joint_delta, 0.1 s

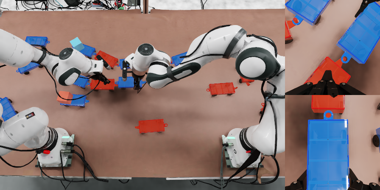R joints 23 48 39 -100 -36 144 -14, 351 78 53, -1 21 -98, 100 3 0, 72. L joints 35 25 -57 -155 29 177 3, 356 246 60, 2 -36 -93, -77 -60 22, 0. Camera -93 17 1041, 34 1 -94, 0 -100 -1

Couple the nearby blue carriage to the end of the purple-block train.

R502504495494496511502460 L488513521506506484511501
